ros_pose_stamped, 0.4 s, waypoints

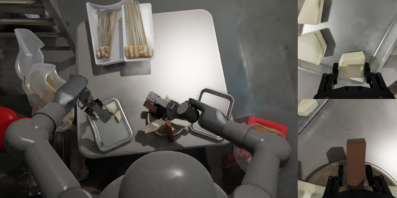R 433 20 51, 29 55 -78, 89 -46 0, 40. L 431 311 34, -9 -10 -99, -72 69 0, 44. Camera 78 29 1347, 30 1 -95, 0 -100 -1
right_pose: {position: {x: 0.4330, y: 0.0196, z: 0.0505}, orientation: {x: -0.807, y: -0.490, z: -0.281, w: 0.171}}
right_gripper: {position: 0.0398}
left_pose: {position: {x: 0.4309, y: 0.3109, z: 0.0341}, orientation: {x: 0.392, y: -0.917, z: 0.027, w: 0.063}}
left_gripper: {position: 0.0441}

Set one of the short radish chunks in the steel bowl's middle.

right_pose: {position: {x: 0.4308, y: 0.0188, z: 0.0721}, orientation: {x: -0.809, y: -0.488, z: -0.280, w: 0.168}}
right_gripper: {position: 0.0413}
left_pose: {position: {x: 0.4294, y: 0.3096, z: 0.0581}, orientation: {x: 0.391, y: -0.918, z: 0.029, w: 0.066}}
left_gripper: {position: 0.0372}
